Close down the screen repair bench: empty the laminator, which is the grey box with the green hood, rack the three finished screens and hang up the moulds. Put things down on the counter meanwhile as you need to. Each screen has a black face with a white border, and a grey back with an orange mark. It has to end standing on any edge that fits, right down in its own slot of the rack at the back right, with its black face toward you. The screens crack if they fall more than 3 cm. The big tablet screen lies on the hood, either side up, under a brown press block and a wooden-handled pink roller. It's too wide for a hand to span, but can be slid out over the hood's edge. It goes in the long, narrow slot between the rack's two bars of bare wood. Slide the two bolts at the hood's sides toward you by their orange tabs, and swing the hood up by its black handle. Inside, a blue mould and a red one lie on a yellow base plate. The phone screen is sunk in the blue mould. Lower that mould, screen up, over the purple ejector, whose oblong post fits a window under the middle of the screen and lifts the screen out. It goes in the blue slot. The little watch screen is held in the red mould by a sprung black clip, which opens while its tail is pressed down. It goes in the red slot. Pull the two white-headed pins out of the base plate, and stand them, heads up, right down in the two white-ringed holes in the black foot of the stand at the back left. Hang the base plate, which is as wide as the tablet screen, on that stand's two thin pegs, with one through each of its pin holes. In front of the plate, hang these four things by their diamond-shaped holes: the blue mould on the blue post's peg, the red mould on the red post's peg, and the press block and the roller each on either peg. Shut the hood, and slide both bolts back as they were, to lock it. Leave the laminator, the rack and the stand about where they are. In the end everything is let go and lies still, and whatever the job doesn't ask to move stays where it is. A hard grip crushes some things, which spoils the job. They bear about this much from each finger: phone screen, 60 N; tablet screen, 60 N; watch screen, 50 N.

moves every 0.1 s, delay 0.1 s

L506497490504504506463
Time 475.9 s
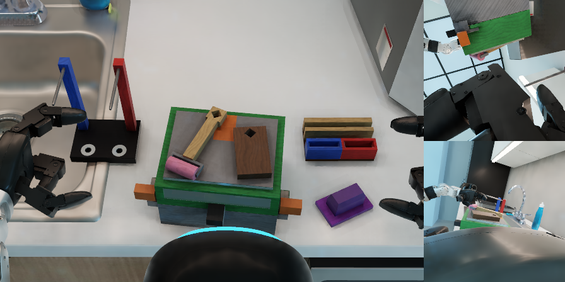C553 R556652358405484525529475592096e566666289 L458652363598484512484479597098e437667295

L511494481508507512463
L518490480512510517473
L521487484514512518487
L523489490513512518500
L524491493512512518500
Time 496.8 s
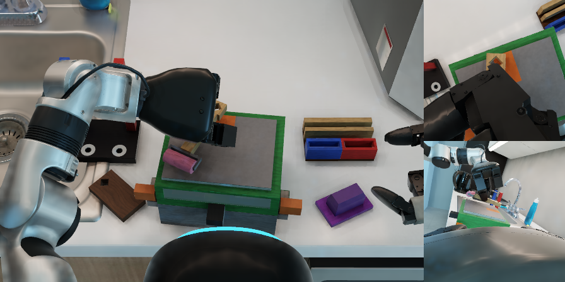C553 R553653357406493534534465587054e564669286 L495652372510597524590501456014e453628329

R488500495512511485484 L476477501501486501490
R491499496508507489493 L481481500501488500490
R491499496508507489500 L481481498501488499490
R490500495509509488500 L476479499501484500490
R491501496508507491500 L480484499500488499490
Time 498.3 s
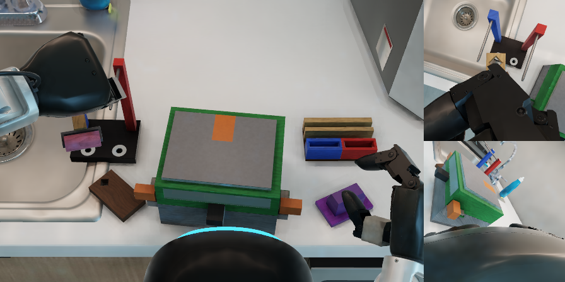C553 R544654351428518567533424555033e556673273 L456636369482595525594509533014e428626310

R493499494506505493500 L474499486502478500490
R494499494505504494500 L476502486502478500490
R495500494504504495500 L481508488502478499490
R495499495504504495500 L485513489502478499490
R494500495504504495500 L492519491503478499490
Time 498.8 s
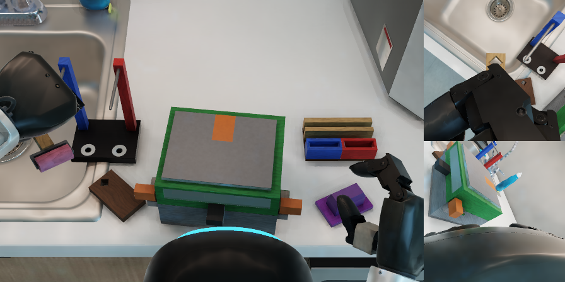C553 R542654349435519573529417548033e554674271 L444638362474595518578510562014e423625298

R495500495504504495500 L496523492504477499490
R495500494504504495500 L498527493505476499490
R495500494504504495500 L496530492504476500490
R495500493504504495500e490502493 L494533493504476499490
R495500494504504495500e489503493 L492534495505476500490
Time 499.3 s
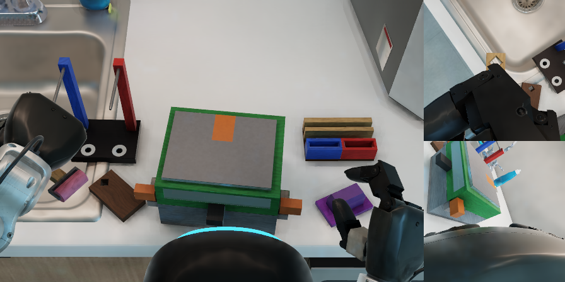C553 R540654347441520578525412541033e553674269 L444652357472596509554508584014e422628295

R495499494504504495500 L489534497505475500490
R494499494504504494500 L487533499505476501490
R495500494503504495500 L486534499505476501490
R495500494503504495500 L485533500505477501490
R496500495502502497500 L488521499504484502490
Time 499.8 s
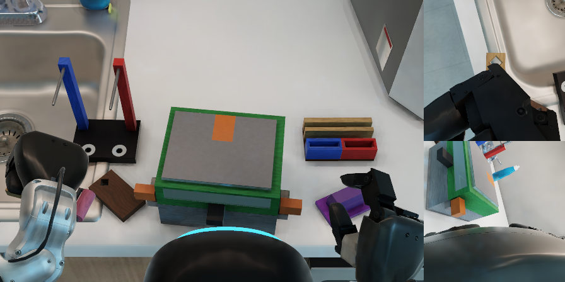C553 R539653345448520583520408535033e550674267 L442668356474597502523504597014e425642301

R496500495502502497500 L489517499503486502490
R496500495502502498500 L491517499503487502490
R496500496502502498500 L492519499503487501490
R497500496501502498500 L491514499503489502490
R497501496501502498500 L493511499502494503490
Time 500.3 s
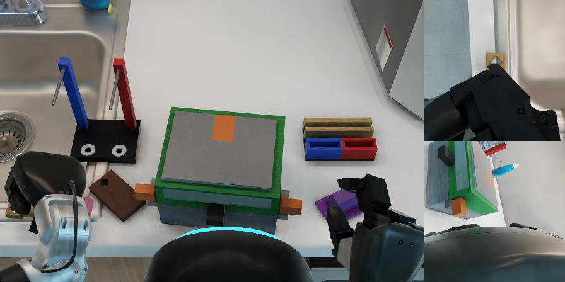C553 R538653344451520585517407531033e549674266 L440677355475597499503502600014e429650303

R497501496 L495510499502497503490
R497500497501502499500e491501495 L496509499502499503490
R497500497501502498500e490501495 L497508500502500502490
R496501497 L497507500
R497502497 L497507499
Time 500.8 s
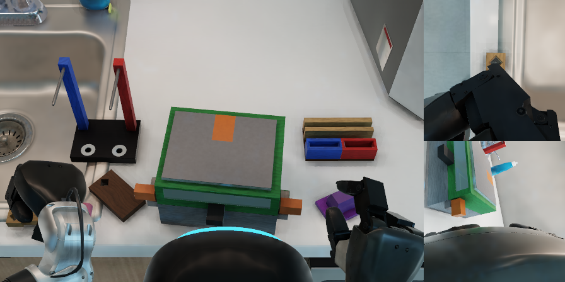C553 R537652343454519587516406529033e547675265 L439681355475597499499501600014e430653303

R498502498 L497506499
R498502498 L498505499
R497501499 L498503499
R498501499 L498502499
R498501499 L498501499
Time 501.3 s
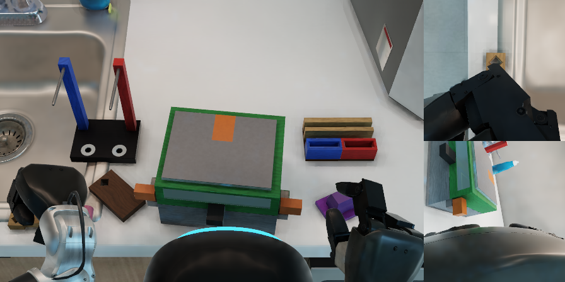C553 R537653343455520587515405529033e546675265 L439683355475597499499501600014e430654303

L498501499
L498501499
hold
hold
hold
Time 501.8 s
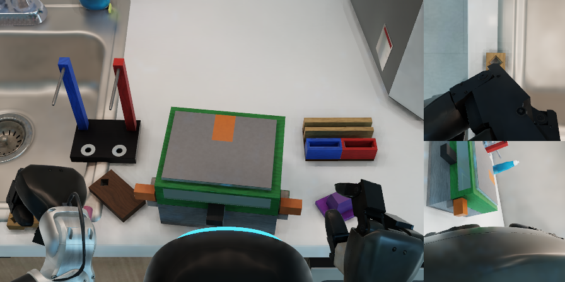C553 R537653343455520587515405529033e546675265 L438683355474597500499500600014e430654303

hold
hold
R500500500501500500500 L500500499500500500521
L500500499499500500521
L500500499499500500517
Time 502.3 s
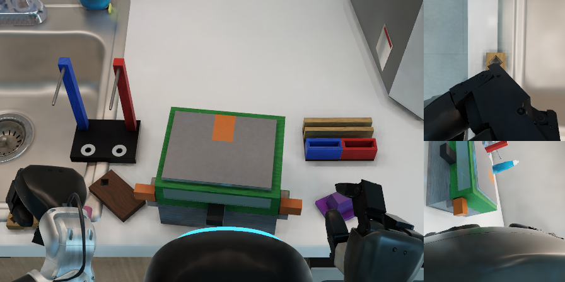C553 R537653343455519587515405529033e546675265 L438684355473596500499499600016e430654303

L500500500500500500511
L501485500500500500508
L503471500500500500507
L516465501498505494522
L528469501495510488521
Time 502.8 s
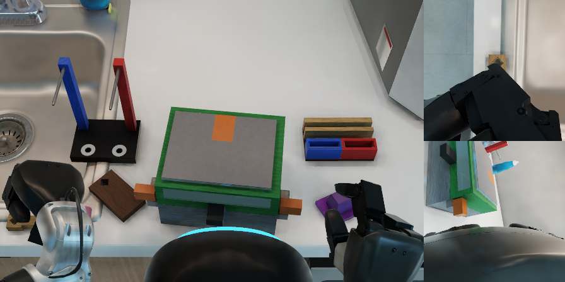C553 R537653343455519587515405528033e546675265 L439678355474596498499502600026e429652303

L535474498492512484517
L537475497491513484512
L526481497494509488509
L526482495495508489507
L529480494494509489506
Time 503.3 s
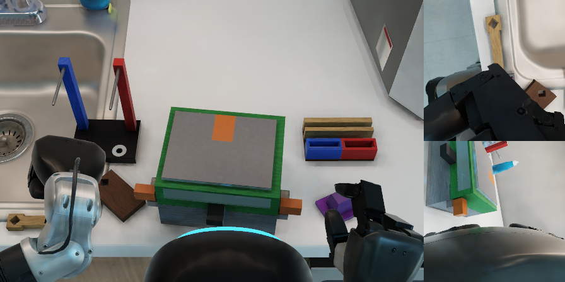C553 R537653343455519587515405528033e546675265 L452669353492599489515512598040e430646308

L530478495495509489505
Re494501498 L531479495495508489505
Re494501498 L533477496495507489505
L535475497495507488505
L523483498496505492500e508484515
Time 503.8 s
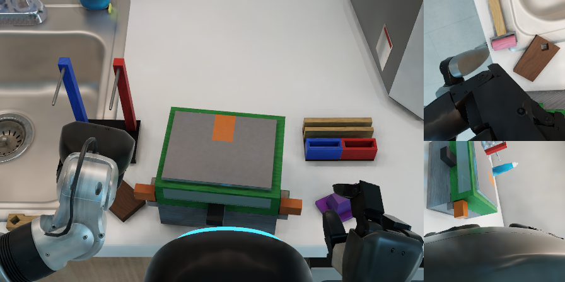C553 R536653343454519587516406529033e544675264 L465660351505598480529517594041e433643314

L521485505496503493500e510481516
L525485511495503493500
L533482516494503491500
L521488512495501494500
L520491515495501495500e515486513
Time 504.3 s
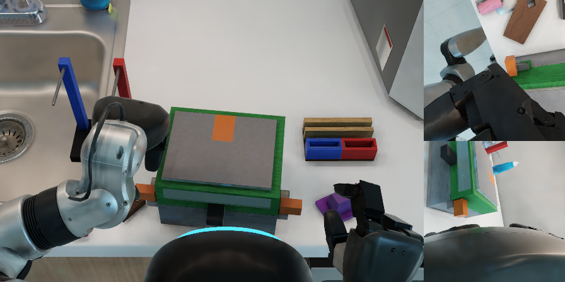C553 R536653343454519587515405529033e544675264 L477652354515595473537520591042e441638323

L524493521496502494500e519487514
L531493526495502492500
L520497518496501494500
L516496523497500495500
L518495530497501494500
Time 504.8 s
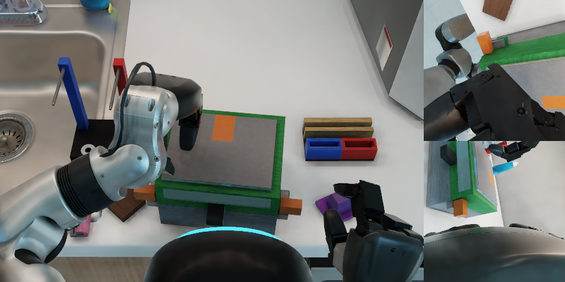C553 R536653343454519587515405529033e544675264 L487651361522591465541524588042e450634328

L521495534497502493500
Re494501499 L513495526498501494500
Re494501499 L510496522498501495500
L511496520499501495500
L511496519499502495500
